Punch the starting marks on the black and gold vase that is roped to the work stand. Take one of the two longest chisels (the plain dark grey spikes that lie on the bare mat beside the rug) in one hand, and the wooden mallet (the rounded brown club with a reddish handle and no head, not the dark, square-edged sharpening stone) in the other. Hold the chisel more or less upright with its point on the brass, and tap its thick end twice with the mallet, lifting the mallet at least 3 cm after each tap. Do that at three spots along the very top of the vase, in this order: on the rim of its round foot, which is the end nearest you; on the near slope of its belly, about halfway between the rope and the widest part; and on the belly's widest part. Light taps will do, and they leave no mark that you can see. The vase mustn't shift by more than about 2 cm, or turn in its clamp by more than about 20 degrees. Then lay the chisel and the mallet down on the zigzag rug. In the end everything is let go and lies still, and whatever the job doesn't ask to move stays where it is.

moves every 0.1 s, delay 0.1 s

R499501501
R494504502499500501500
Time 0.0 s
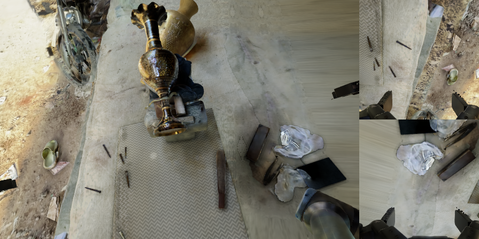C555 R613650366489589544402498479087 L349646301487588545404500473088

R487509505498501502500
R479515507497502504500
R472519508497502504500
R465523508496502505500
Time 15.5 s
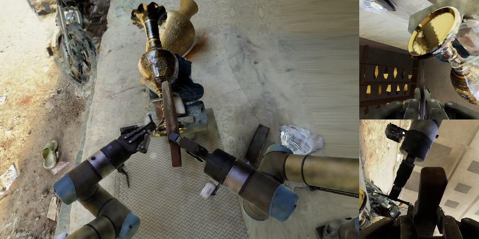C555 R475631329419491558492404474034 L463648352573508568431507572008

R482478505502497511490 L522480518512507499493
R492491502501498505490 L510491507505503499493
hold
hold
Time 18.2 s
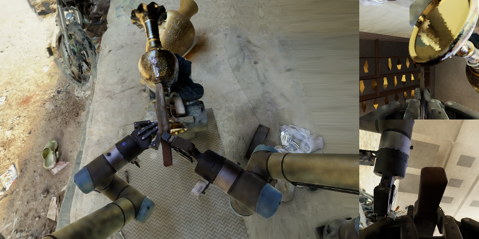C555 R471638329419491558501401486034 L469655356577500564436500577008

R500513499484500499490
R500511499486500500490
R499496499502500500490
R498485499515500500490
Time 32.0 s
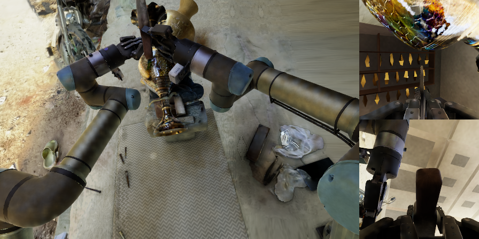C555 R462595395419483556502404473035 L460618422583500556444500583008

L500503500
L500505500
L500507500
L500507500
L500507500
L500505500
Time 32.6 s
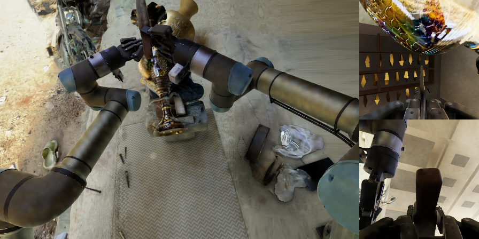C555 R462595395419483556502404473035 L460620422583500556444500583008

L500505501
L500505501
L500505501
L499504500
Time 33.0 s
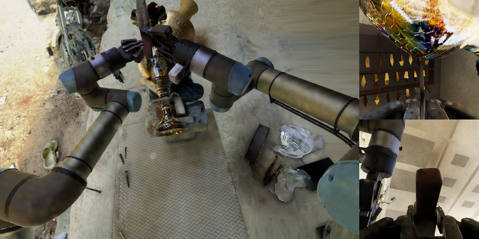C555 R462595395419483556502404473035 L460621422583500556444500583008

L499504500
L499505500
L500504500
L500504500
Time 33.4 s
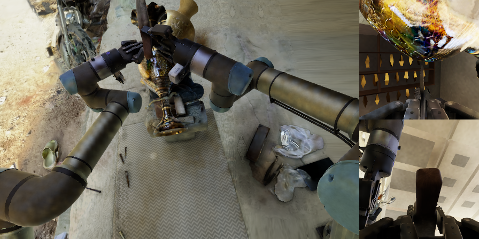C555 R462595395419483556502404473035 L460622422583500556444500583008

L500503501
L500503501
L500503501
L500503500
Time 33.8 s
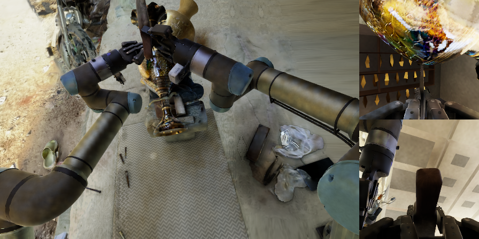C555 R462595395419483556502404473035 L460623422583500556444500583008

L500504500
L500505500
L500503501
L500502501
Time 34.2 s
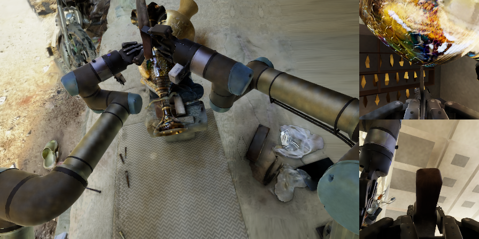C555 R462595395419483556502404473035 L460624422583500556444500583008

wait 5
R500506500
R500512500
R500512500
R500512500
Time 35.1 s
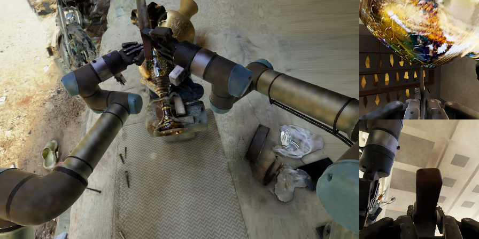C555 R462598395419483556502404473035 L460624422583500556444500583008

R500513500
R500512500
R500512500
R499514501
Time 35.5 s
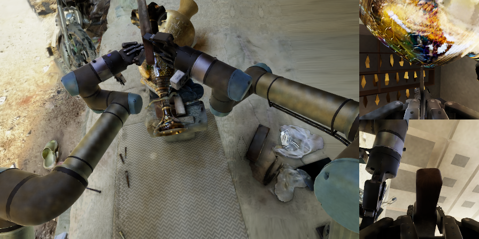C555 R462601395419482556502404473035 L460624422583500556444500583008

R499513501
R499513501492500500490
R500514500485500499490
R501512499486500499490
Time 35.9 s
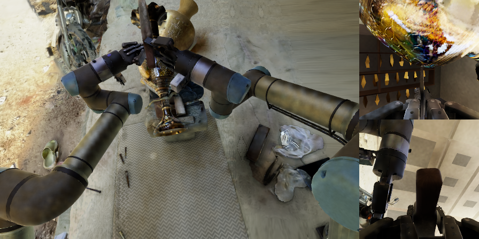C555 R461607395419488557502402481035 L460624422583500556444500583008

R501510499486500499490
R501512499484500499490
R501510499486500499490
R501495499502500500490
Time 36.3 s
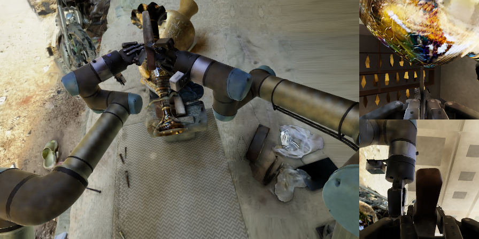C555 R462610395419499558500400499036 L460624422583500556444500583008

R499486500515500501490
R500477500522500501490
R500475500522500501490
R500490500514500500490
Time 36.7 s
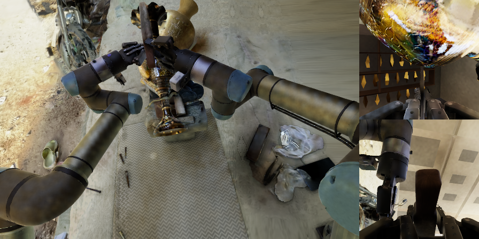C555 R461604395419486557502402478035 L460624422583500556444500583008

R501505501506500500490
R501518501492500500490
R501518501484500499490
R501512501486501499490
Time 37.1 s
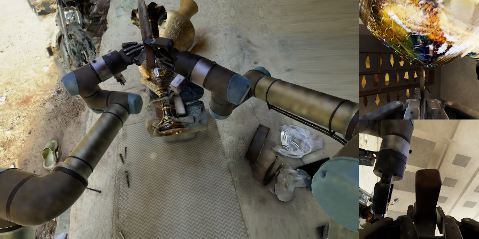C555 R461608395419488557502402481035 L460624422583500556444500583008

R501508498488500499490
R500509499488500500490
R500511499485500500490
R501496500500500500490
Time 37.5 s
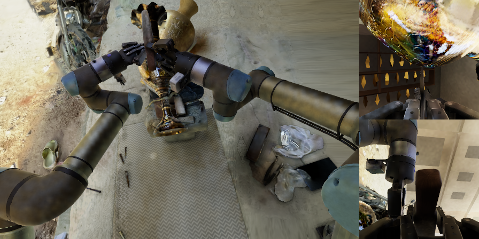C555 R461610395419497559501400497035 L460624422583500556444500583008

R500486500512500500490
R500476500522500500490
R501474501522500501490
R501484501514500501490
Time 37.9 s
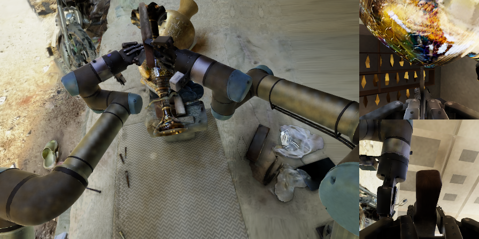C555 R461604395419486557502403478035 L460624422583500556444500583008

R501493501506500501490
hold
hold
hold
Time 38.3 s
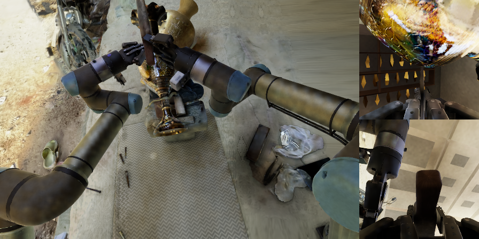C555 R461602395419482556503404473035 L460624422583500556444500583008

R500501497499501499490
R500501488497502497490
R501502474495503493490
R504503459493505490490
R509509446492506486490
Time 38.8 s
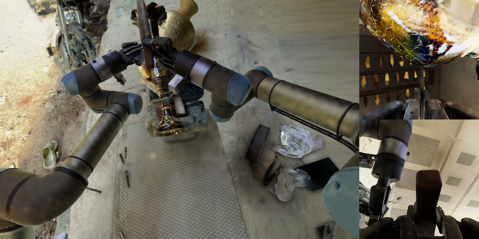C555 R462603388420491560495403478035 L460624422583500556444500583008

R516517434491507482490
R527527425492507478490
R538536419493506475490
R550544417494505473490
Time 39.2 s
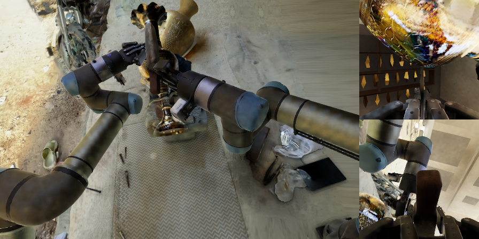C555 R471612362427518566468406490035 L460624422583500556444500583008

R559549418495504471490
R566552423497504471490
R569551431500502472490
R567547441501501474490
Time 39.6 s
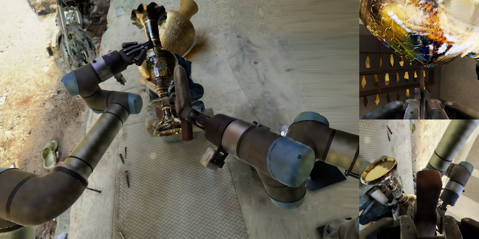C555 R494631335442544568436423496035 L460624422583500556444500583008

R559540453502500477490
R547531466501500483490
R530520480501499489490
R514509491500500495490
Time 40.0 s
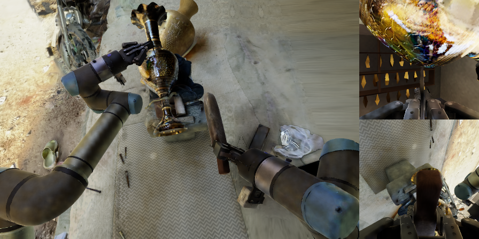C555 R512643321453555569420440494035 L460624422583500556444500583008

R503502497
hold
hold
hold
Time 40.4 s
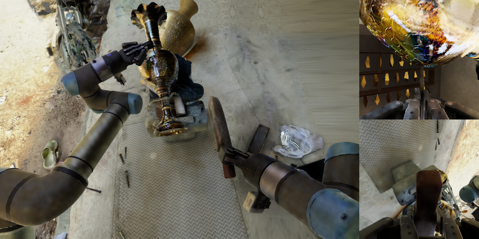C555 R513644321455556569419442494035 L460624422583500556444500583008

R497506500
R488523501497501496490
R475548500494502492490
R464573496491503486490
R459593490491504483490
R459609483492505479490
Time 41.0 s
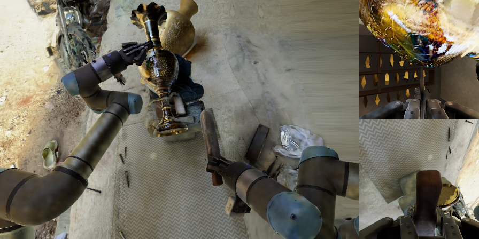C555 R502667319466568565411454502035 L460624422583500556444500583008

R464619477494506478490
R473622471496505477490
R483618468499504477490
R493608467502503479490
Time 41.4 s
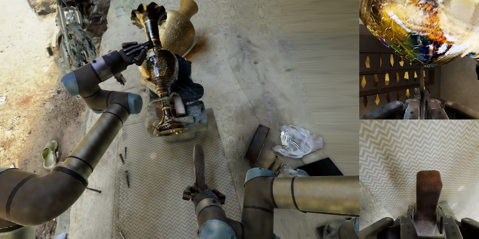C555 R491710309491577563402481510035 L460624422583500556444500583008

R499592470504502482490
R504571476504501486490
R504544485502500491490
R503520493501500496490
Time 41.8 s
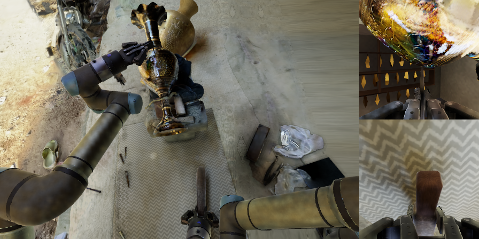C555 R492738300507575566401499511035 L460624422583500556444500583008

R501505499
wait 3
L498498499499499501493
L495492494496498501493
L489485486492496503493
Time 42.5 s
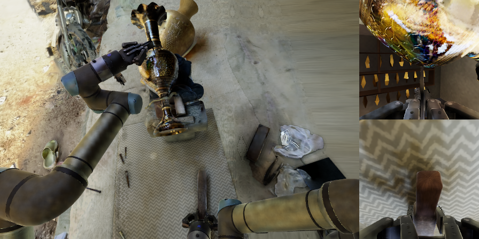C555 R492739300507574566401500511035 L459624422583502556444501583008

L483477475489494504493
L477474463486492506493
L471478451483491507493
L464486439481490509493
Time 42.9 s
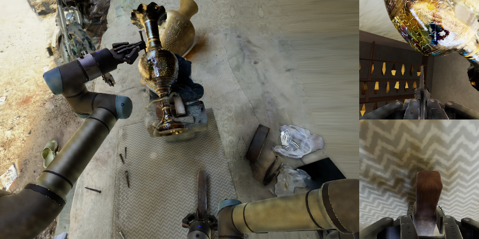C555 R492739300507574566401500511035 L452617410577517562436511576008

L459497428481490510493
L455509419481490511493
L453520414481490512493
L453528414482491512493
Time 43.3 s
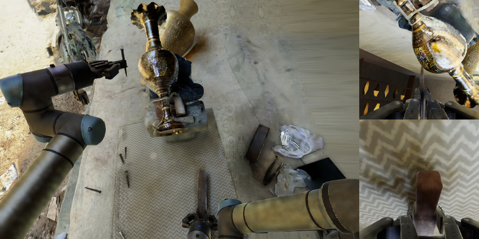C555 R492739300507574566401500511035 L437620383564543563425520563008

L455532419485493511493
L461532430488495509493
L469527445491496507493
L481517465494497505493
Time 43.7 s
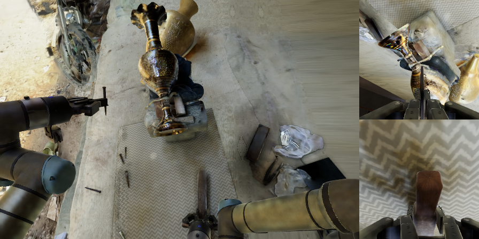C555 R492739300507574566401500511035 L422631356553561559418520553008

L492507484497499502493
L498501495
hold
hold
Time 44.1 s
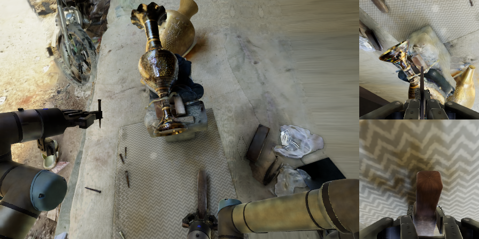C555 R492739300507574566401500511035 L420633352552563558417520552008

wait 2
L504513501497499501493
L515552504488496502493
L528606503476492505493
L536654492465488509493
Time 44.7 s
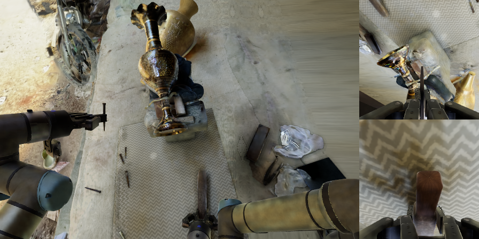C555 R492739300507574566401500511035 L425649353548571551414525545008

L524610490475491507493
L520620476474489511493
L514634460473487516493
L512620463476489515493
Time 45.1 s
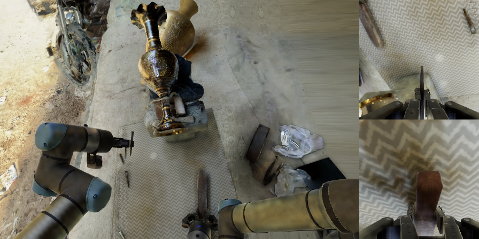C555 R492739300507574566401500511035 L434698345531592526406525522008

L501605456480490516493
L493597450483490518493
L488611437481489523493
L487566458489493516493
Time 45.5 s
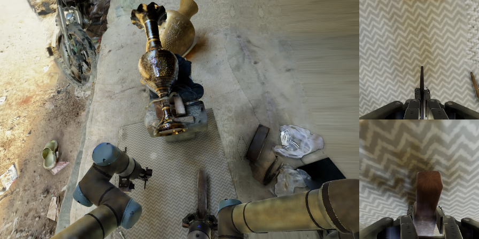C555 R492739300507574566401500511035 L433737327507600504400506504008

L493528481495497507493
L498507496
hold
hold
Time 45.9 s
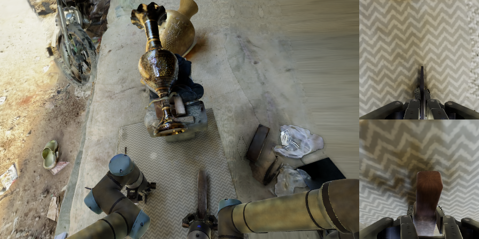C555 R492739300507574566401500511035 L431744322500600500400500502008

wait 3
R500501499 L500501500
hold
R500502499 L500502500
L500502500
R500502500 L500502500
L500502500
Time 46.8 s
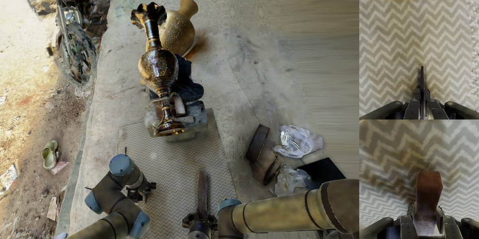C555 R492740300507574566401500511035 L431744322500600500400500502008

R500502499
L500502499
R500502499
R500500500 L500500500
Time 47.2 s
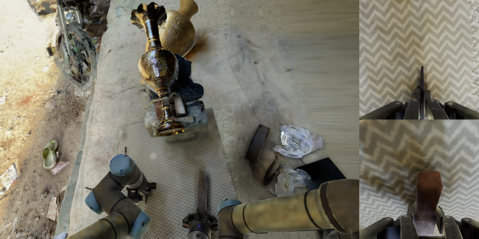C555 R492740300507574567401500511035 L431745322500600500400500502008

hold
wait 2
R500499500500500500525 L500500500500500500527
R500499500500500500525 L500500500500500500527
R500499500500500500525 L500500500500500500527
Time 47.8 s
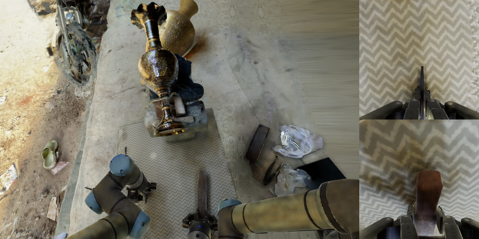C555 R492740300507574567401500511040 L431745322500600500400500502018

R500499500500500500520 L500499500500500500516
R500494500500500500508 L500494500
R500488500 L500488500
R499473500 L500473500
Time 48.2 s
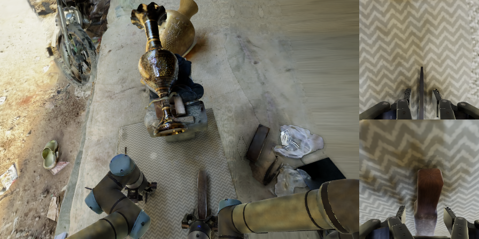C555 R492738300508574567401500511059 L431743322500600500400500502035

R499462500 L500462500
R499450500 L501450501
R500447500 L501446501
R499465500 L500463501
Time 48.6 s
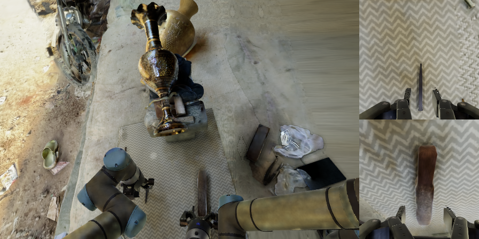C555 R492722300508574567401500511059 L431728322500600500400500502035

R499485500 L500483500
hold
hold
hold
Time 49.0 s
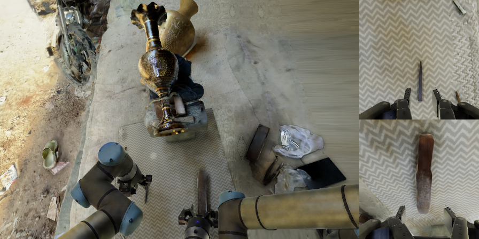C555 R492719300507574567401500511059 L431723322500600500400500502035

hold
hold
hold
hold
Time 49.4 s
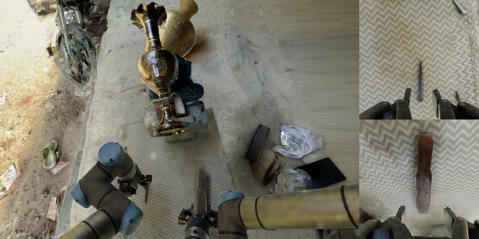C555 R492719300507574567401500511059 L431723322500600500400500502035

hold
hold
hold
hold
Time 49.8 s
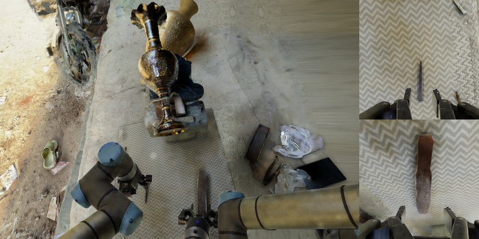C555 R492719300507574567401500511059 L431723322500600500400500502035

hold
hold
hold
hold
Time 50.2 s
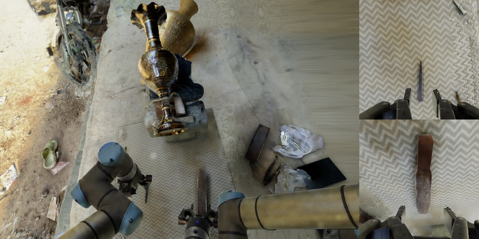C555 R492719300507574567401500511059 L431723322500600500400500502035

done
